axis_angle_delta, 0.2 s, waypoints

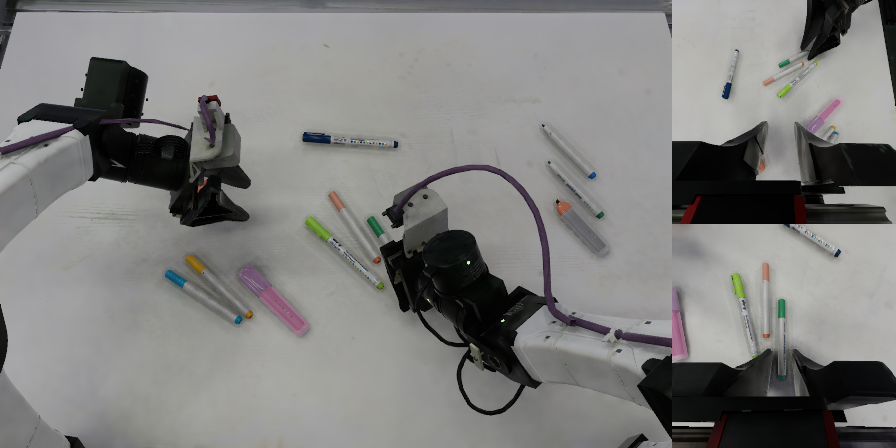R 290 -86 21, 68 40 -61, 51 -86 0, 28. L 352 129 104, 4 -87 -50, -100 -5 1, 46. Camera 4 1 802, 41 1 -91, 1 -100 -1

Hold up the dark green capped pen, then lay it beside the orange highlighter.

right position: -0.3 -0.1 -0.4; rotation: 0.03 0.24 0.97 0.9; gripper: 2.7
left position: 0.0 0.0 0.0; gripper: 4.6
